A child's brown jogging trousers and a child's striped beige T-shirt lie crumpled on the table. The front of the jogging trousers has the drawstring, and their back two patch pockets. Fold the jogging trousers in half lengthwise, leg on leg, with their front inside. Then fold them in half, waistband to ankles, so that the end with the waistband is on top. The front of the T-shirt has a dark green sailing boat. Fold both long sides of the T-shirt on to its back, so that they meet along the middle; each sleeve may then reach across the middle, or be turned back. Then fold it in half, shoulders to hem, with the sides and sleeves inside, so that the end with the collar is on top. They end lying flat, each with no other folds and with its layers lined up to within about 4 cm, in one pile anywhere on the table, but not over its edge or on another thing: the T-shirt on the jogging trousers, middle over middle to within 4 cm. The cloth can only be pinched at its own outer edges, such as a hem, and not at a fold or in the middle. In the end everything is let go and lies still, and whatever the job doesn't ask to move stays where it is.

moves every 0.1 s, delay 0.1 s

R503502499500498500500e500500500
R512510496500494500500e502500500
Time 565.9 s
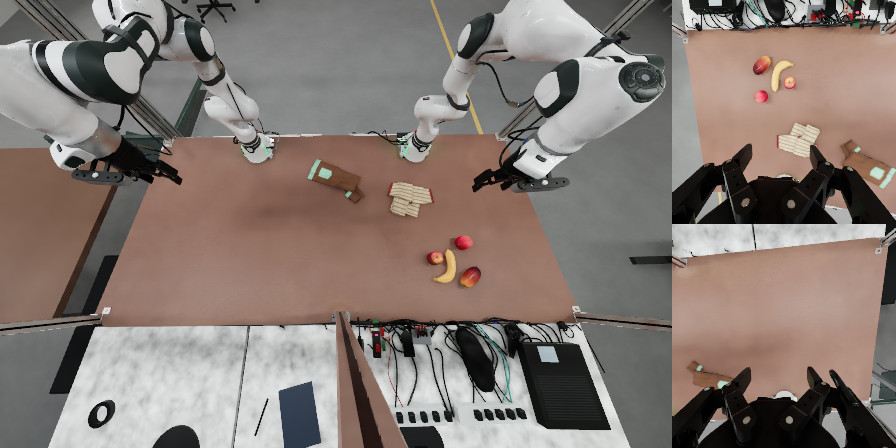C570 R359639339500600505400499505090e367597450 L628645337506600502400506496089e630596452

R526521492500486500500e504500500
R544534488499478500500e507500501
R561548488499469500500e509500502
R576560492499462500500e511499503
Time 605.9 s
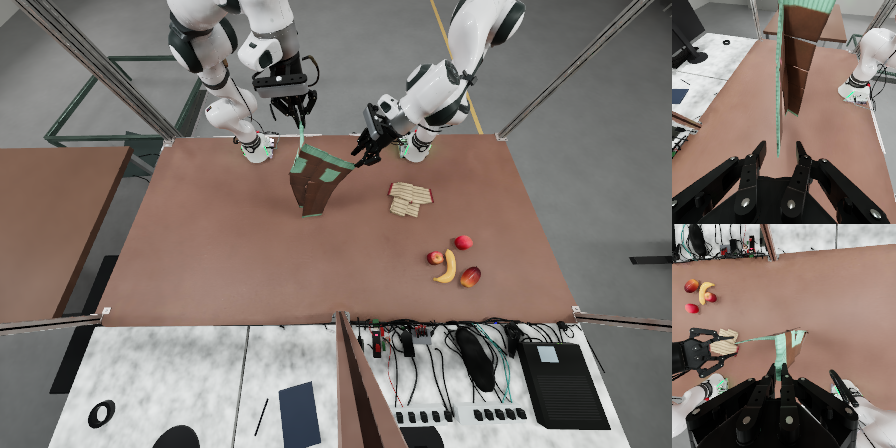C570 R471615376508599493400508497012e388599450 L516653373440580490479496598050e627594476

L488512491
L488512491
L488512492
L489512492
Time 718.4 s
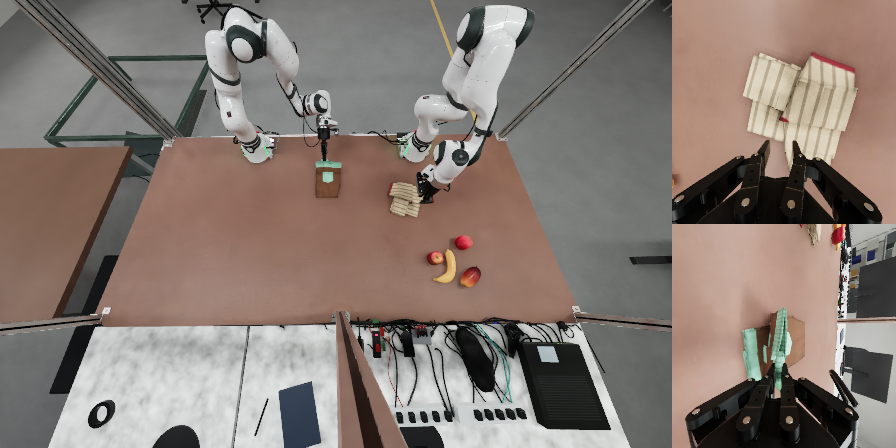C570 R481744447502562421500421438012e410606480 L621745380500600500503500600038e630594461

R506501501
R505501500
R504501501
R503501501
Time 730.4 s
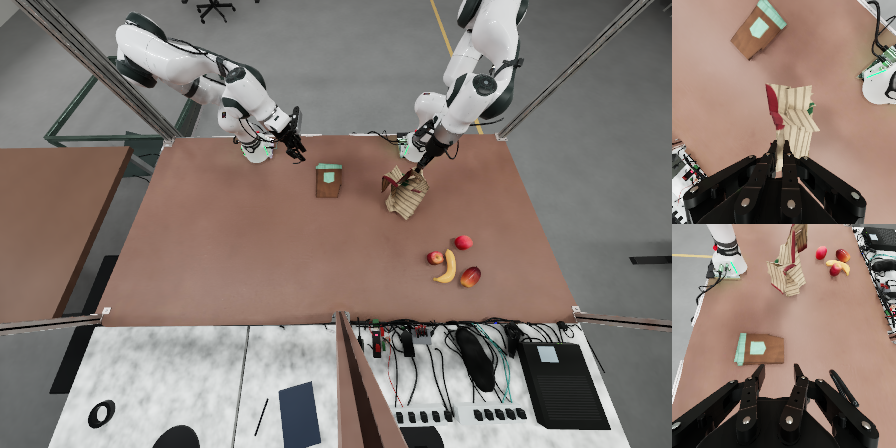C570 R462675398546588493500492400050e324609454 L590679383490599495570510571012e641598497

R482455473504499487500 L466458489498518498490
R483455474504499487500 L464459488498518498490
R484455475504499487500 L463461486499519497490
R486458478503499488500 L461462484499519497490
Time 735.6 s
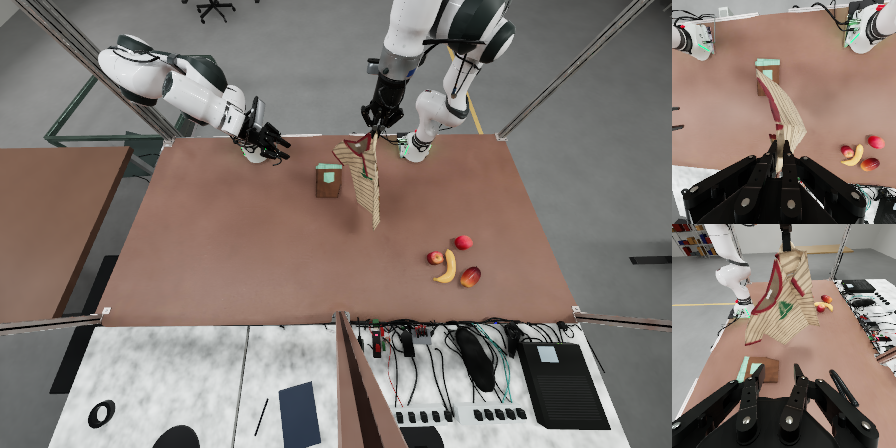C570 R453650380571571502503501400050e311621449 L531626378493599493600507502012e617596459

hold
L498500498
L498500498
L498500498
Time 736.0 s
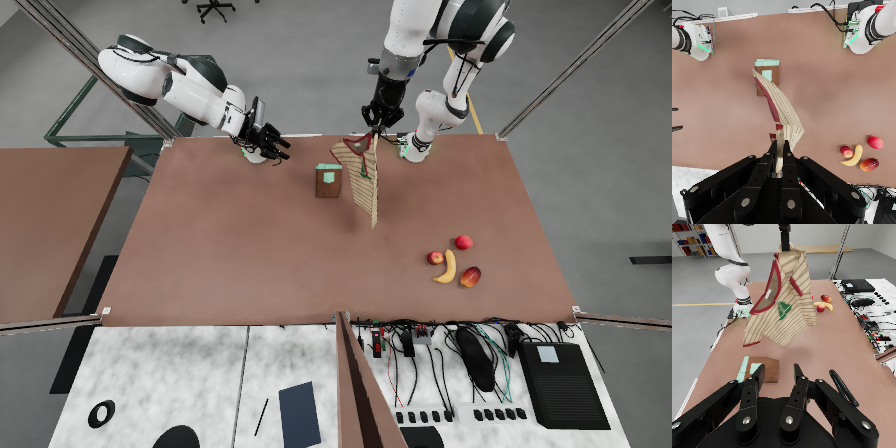C570 R453650380571571502502500400050e311621449 L532627378493600493600507502012e618596459

L498500498
L498500499
hold
hold
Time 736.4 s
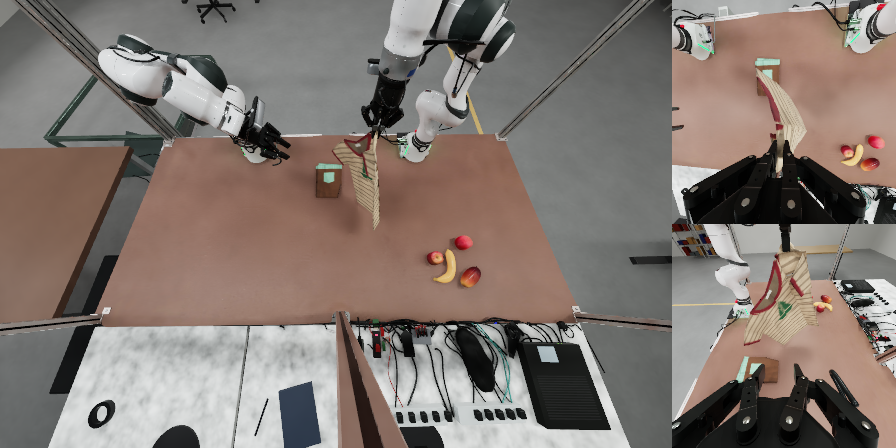C570 R453650380571571502502500400050e311621449 L531627378492599493600508502012e618596459

hold
hold
hold
hold
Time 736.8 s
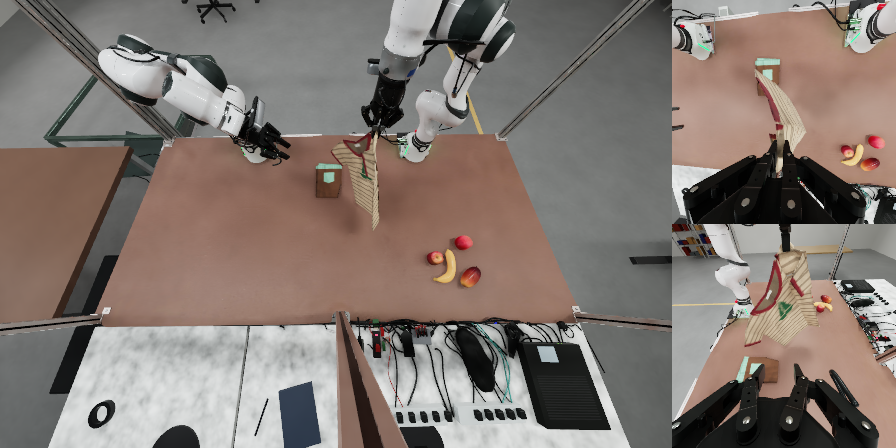C570 R453650380571571502502500400050e311621449 L531627378492599493600508502012e618596459

hold
hold
hold
hold
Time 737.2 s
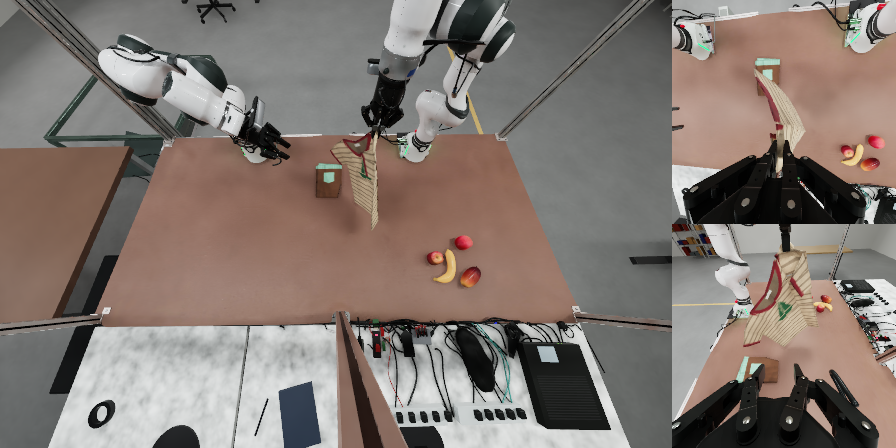C570 R453650380571571502502500400050e311621449 L531627378492599493600508502012e618596459

hold
hold
hold
hold
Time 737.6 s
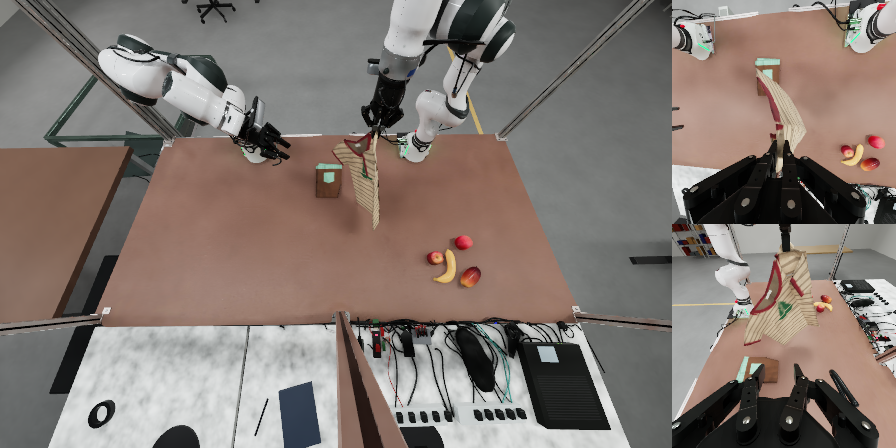C570 R453650380571571502502500400050e311621449 L531627378492599493600508502012e618596459

hold
hold
hold
hold
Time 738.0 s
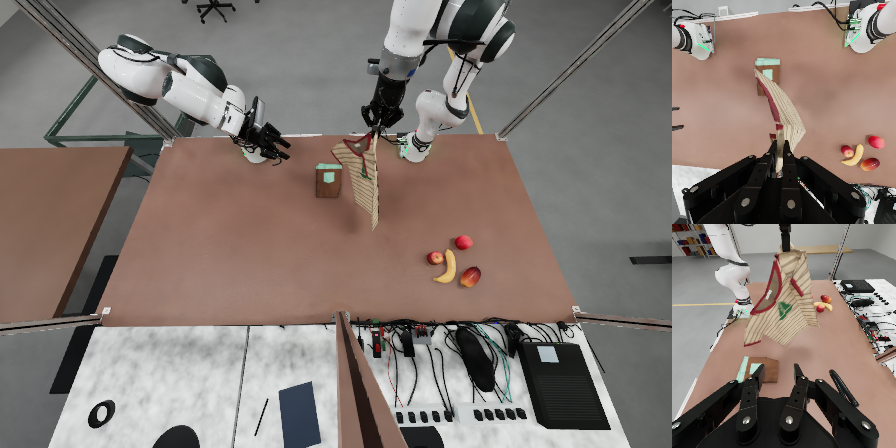C570 R453650380571571502502500400050e311621449 L531627378492599493600508502012e618596459

hold
hold
hold
hold
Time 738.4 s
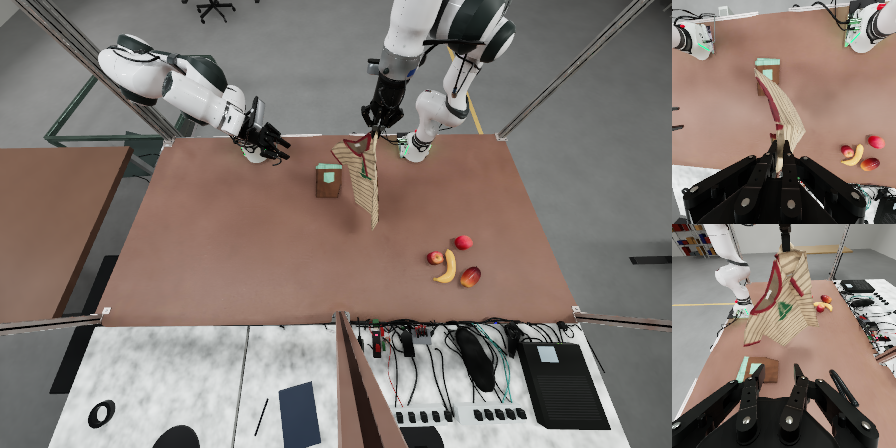C570 R453650380571571502502500400050e311621449 L531627378492599493600508502012e618596459

hold
hold
hold
hold
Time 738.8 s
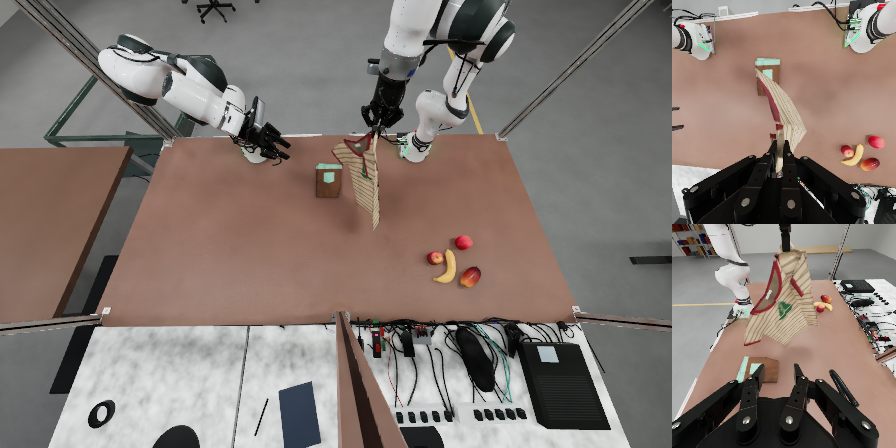C570 R453650380571571502502500400050e311621449 L531627378492599493600508502012e618596459

hold
hold
hold
hold
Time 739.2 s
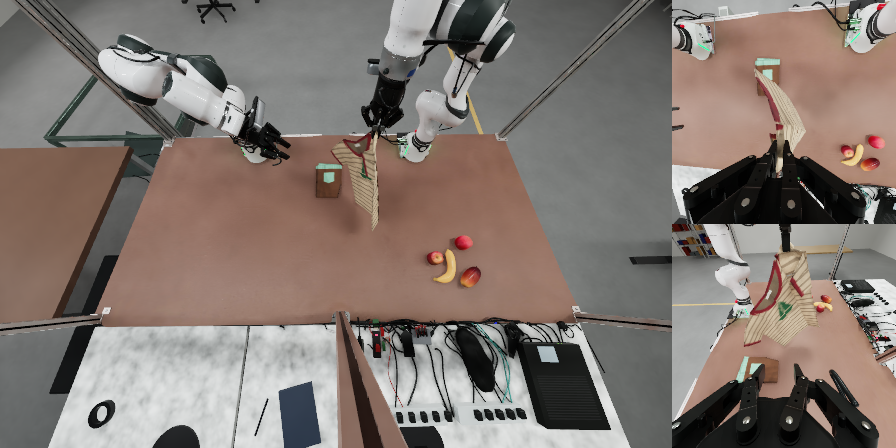C570 R453650380571571502502500400050e311621449 L531627378492599493600508502012e618596459

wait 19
R502500502500501500500
R504501504500502501500
R508503508500505501500
R512505512500508501500
R518508517500511501500
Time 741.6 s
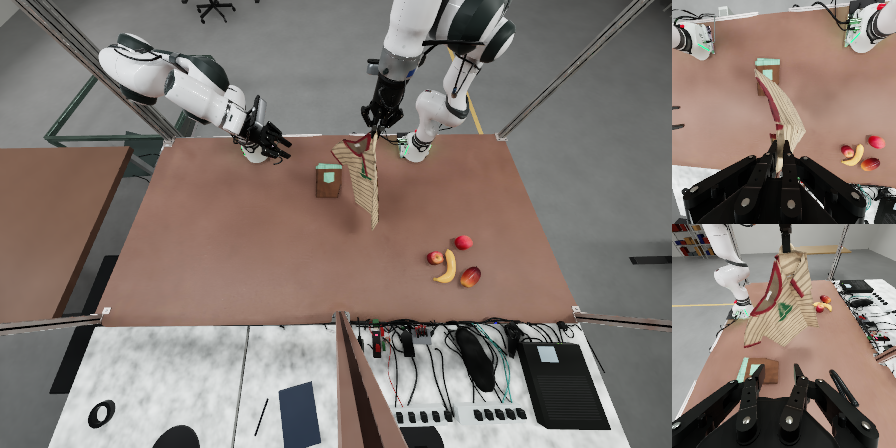C570 R455650382571571500500500400050e311620450 L531627378492599493600508502012e618596459

R522511520499514502500
R526514523499517502500
R528515525498519502500
R529516525498520501500
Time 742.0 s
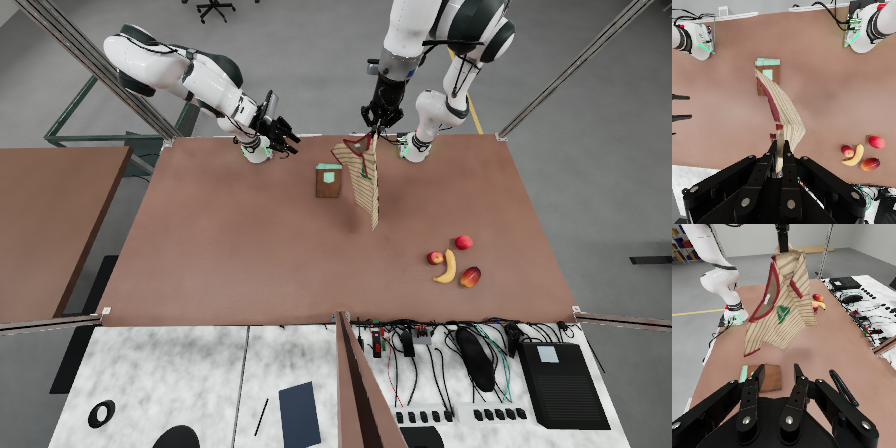C570 R462652389570570491487501401050e314616456 L531627378492599493600508502012e618596459

R530516525498520501500
R530514524497520499500
R530512524497519498500
R531510524497519497500
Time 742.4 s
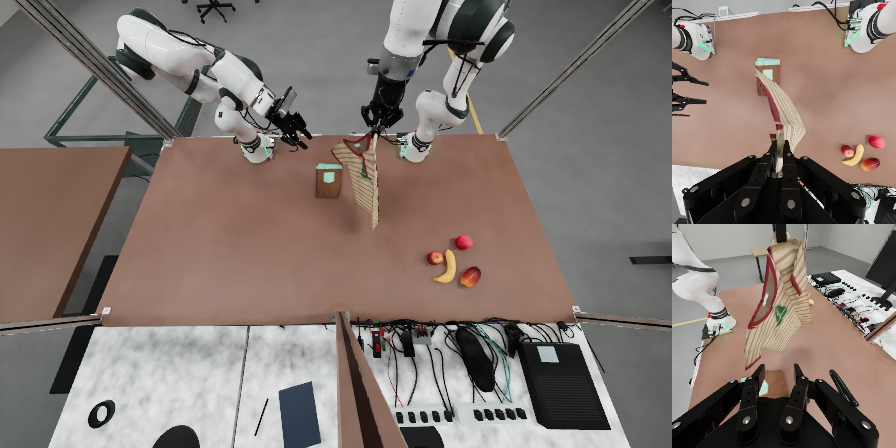C570 R472657399567570476467500406050e323607467 L531627378492599493600508502012e618596459

R531508524497519496500
R532506523496519495500
R532505523496519494500
R533504523496518493500
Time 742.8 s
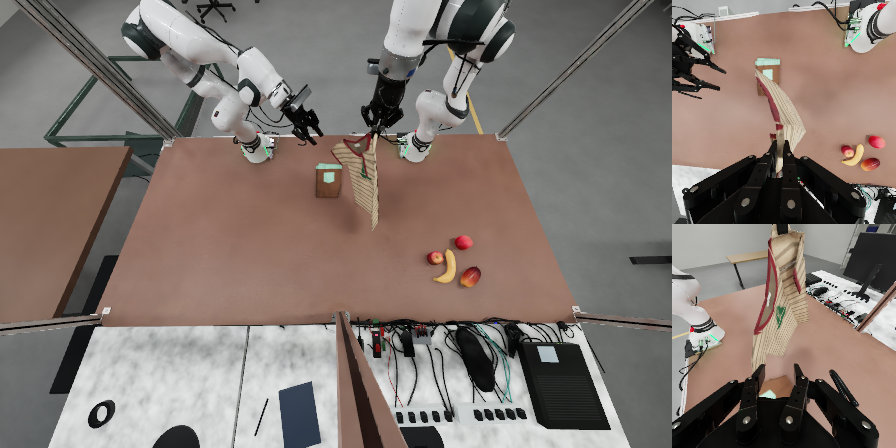C570 R481663408563568462449500414050e336601479 L531627378492599493600508502012e618596459

R533502522496517492500
R533501517495514492500
R533499512495512492500e548503544
R532497504495509493500
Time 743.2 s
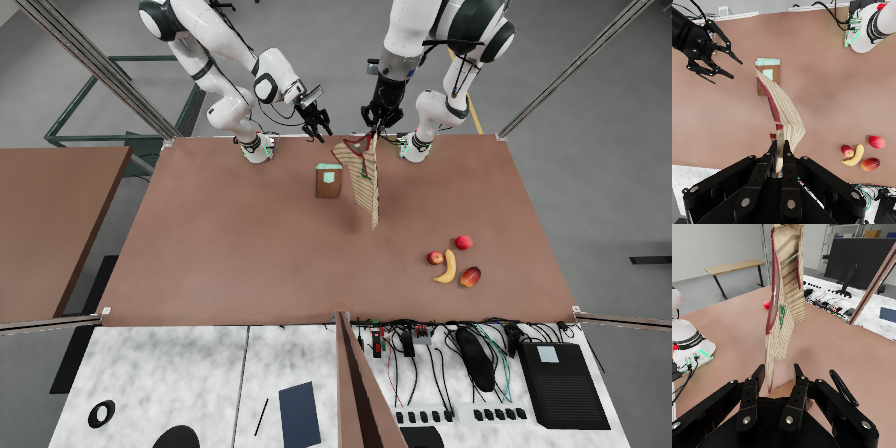C570 R490669416559563450435501424050e351599493 L531627378492599493600508502012e617596459

R533496498496507494500
R527490496497504495500
R525489493498502496500
R523488493498500496500
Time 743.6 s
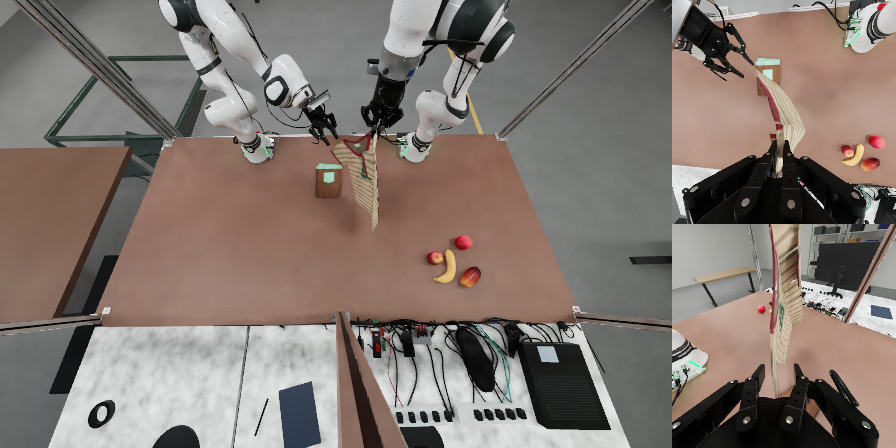C570 R496674416556560444428502430050e364600502 L531627377492599493600508502012e617596459

R523489493498499496500
R520488495498499497500
R519487496498499498500
R518486497498498498500
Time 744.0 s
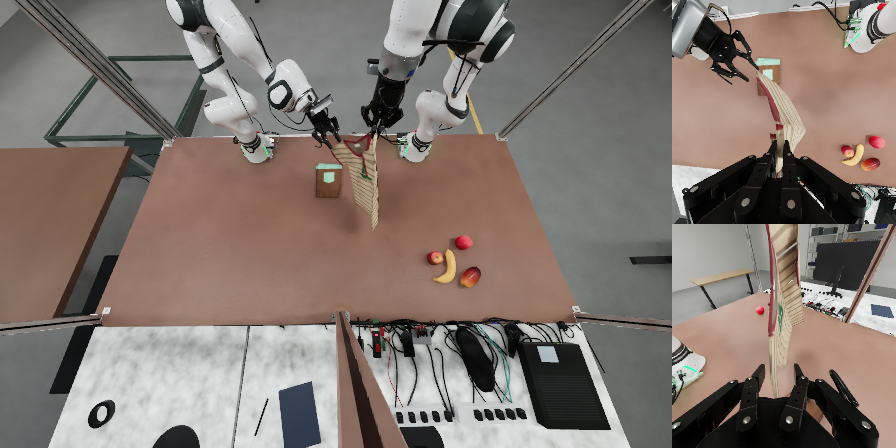C570 R499677413556560443427503431050e371600501 L531627377492599493600508502012e617596459

R519485498497498497500
R518486498497498497500
R517486498497498498500
R516486498498498498500
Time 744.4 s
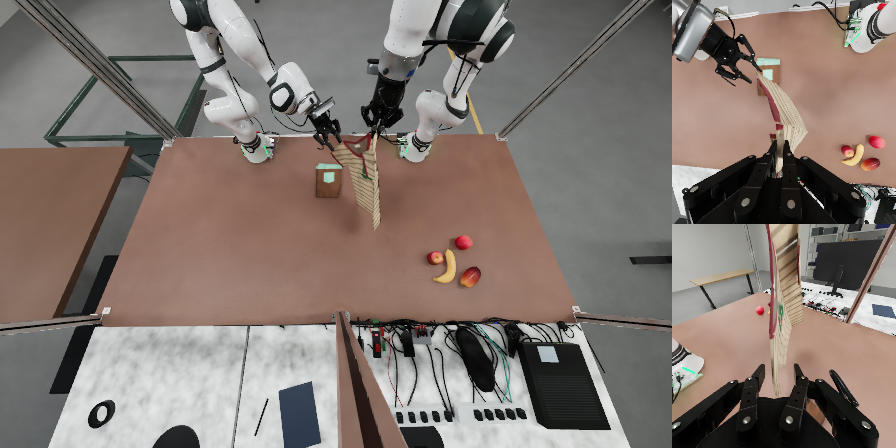C570 R501678412557559443427503431050e374600501 L531627377492599493600508502012e617596459

R515484500498498498500
R514483501498498498500
R513482502498498498500
R513481503498498498500
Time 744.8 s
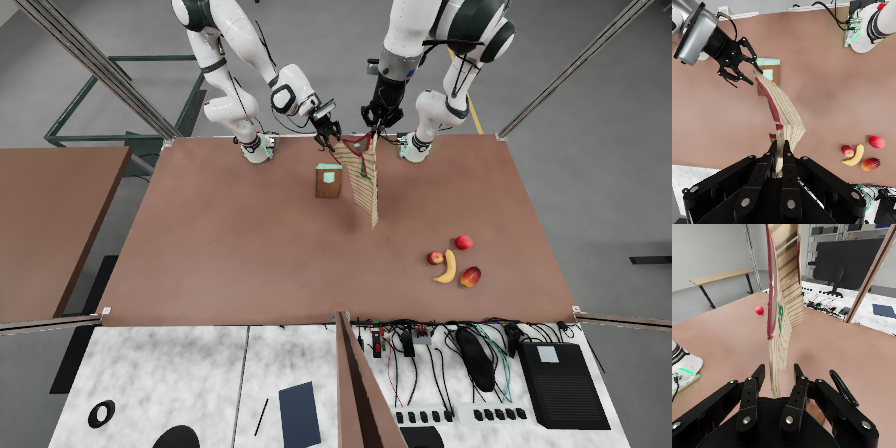C570 R502679411556560443427503431050e376600500 L531627378492599493600508502012e617596459

R512481503497498498500
R512482503497498498500
R509484502498499498500
R505489501
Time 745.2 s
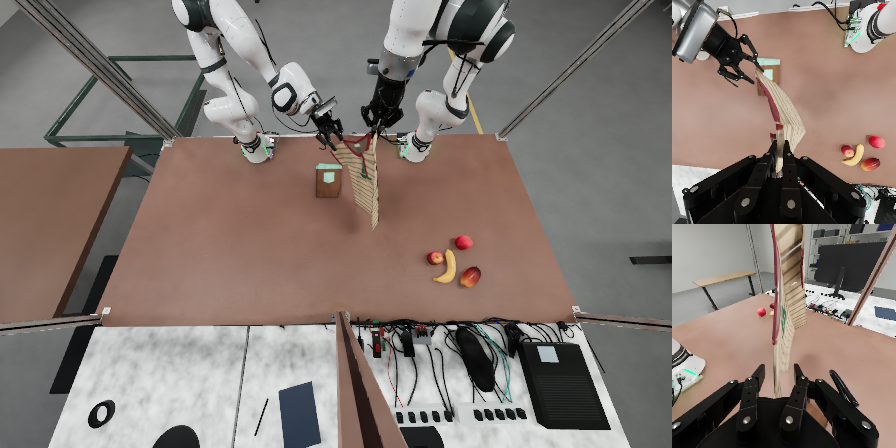C570 R504676412558558443428503430050e376600500 L531627378492599493600508502012e617596459

R501495500
R499499499
R498500499
R498501499
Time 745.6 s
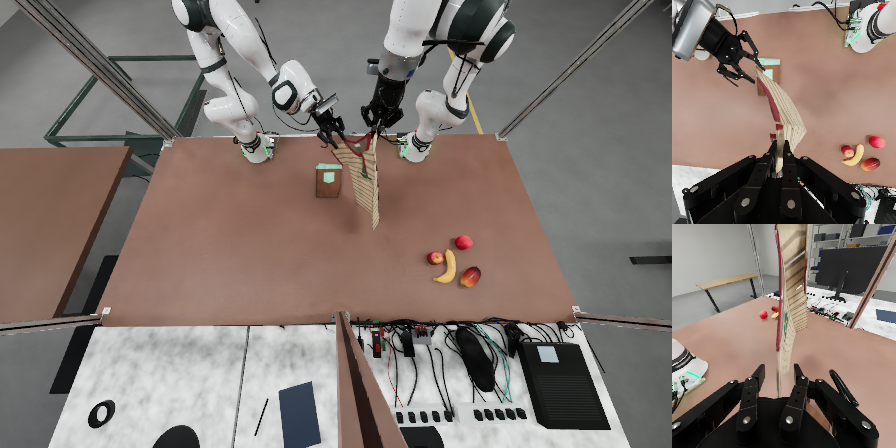C570 R505674412559557443429503430050e376600500 L531627377492599493600508502012e617596459

hold
hold
hold
hold
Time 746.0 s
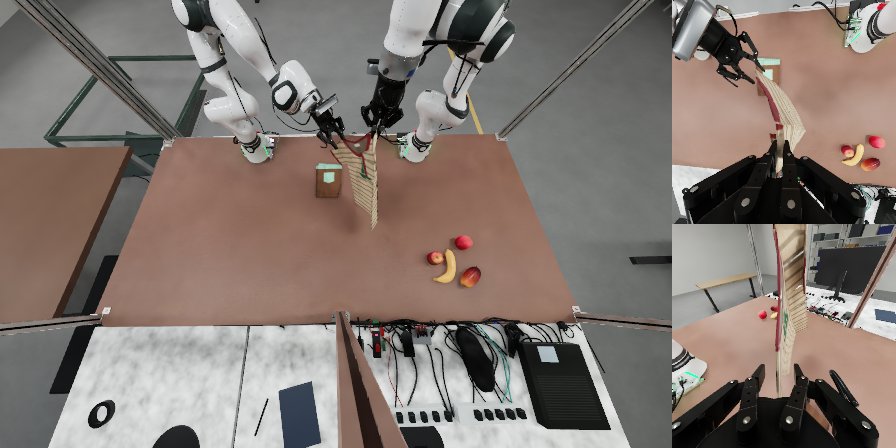C570 R505674411559557443429503430050e376600500 L531627377492599493600508502011e617596459

hold
hold
hold
hold
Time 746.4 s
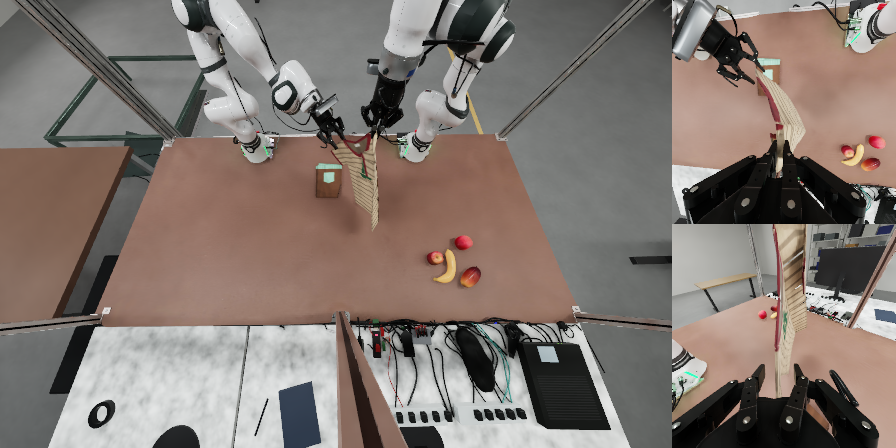C570 R505674411559557443428503430050e376600500 L531627378492599493600508502011e617596459

hold
hold
hold
hold
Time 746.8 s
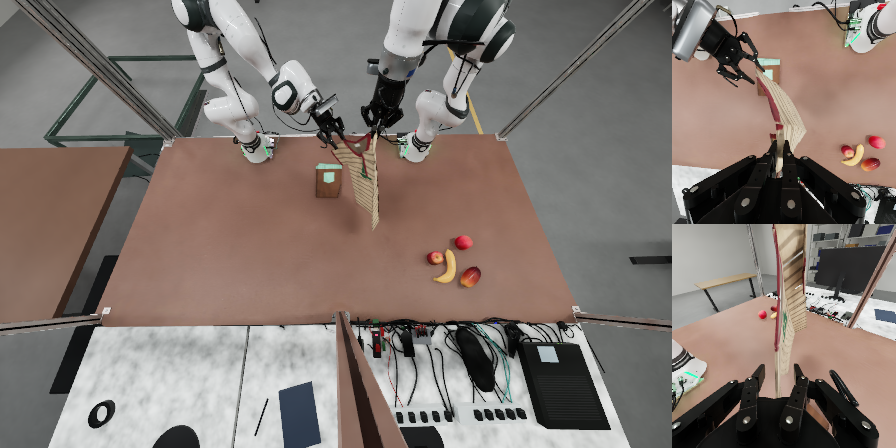C570 R505674411559557443428503430050e376600500 L531627378492599493600508502011e617596459

hold
hold
hold
hold
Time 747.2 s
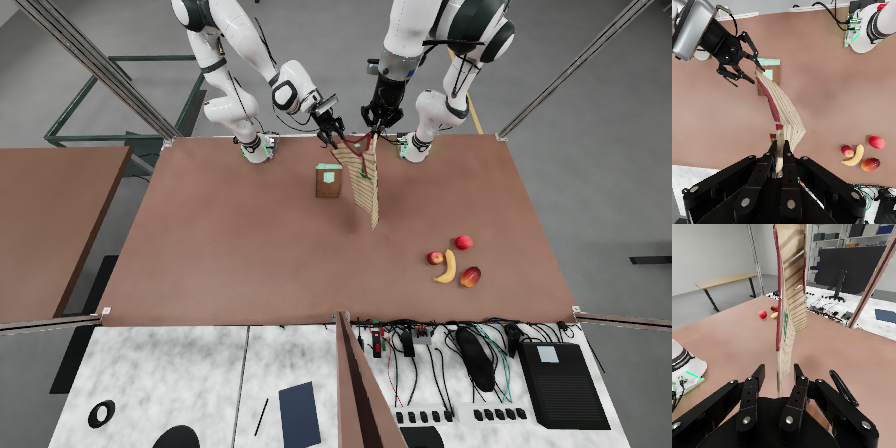C570 R505674412559557443429503430050e376600500 L531627378492599493600508502011e617596459

hold
hold
hold
hold
hold
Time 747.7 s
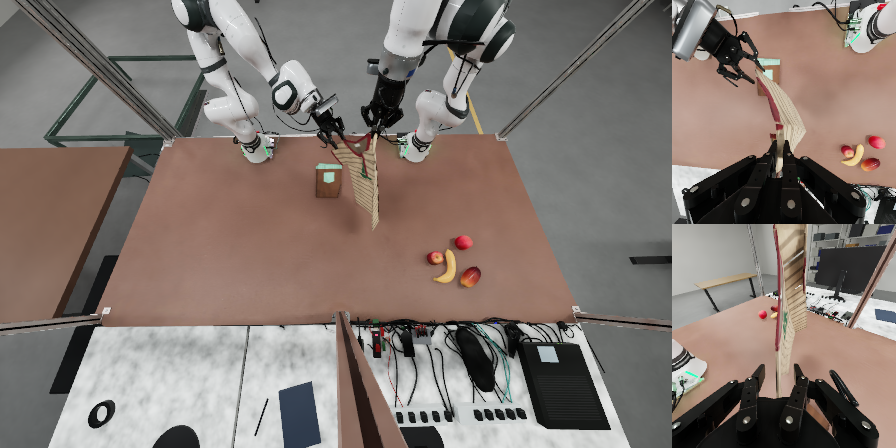C570 R505674412559557443429503430050e376600500 L531627378492599493600508502011e617596459

hold
hold
hold
hold
hold
